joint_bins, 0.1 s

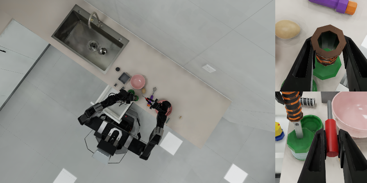R joints 12 136 -110 19 67 -43, 472 -100 188, 12 96 -26, 99 -13 0, 11. L joints -33 126 -100 13 -26 22, 430 0 171, 36 -74 -57, -90 -44 0, 25. Camera 422 -28 1478, 5 3 -100, 49 -87 0

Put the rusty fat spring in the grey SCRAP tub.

128 128 128 128 128 128 0 130 130 117 139 129 133 0
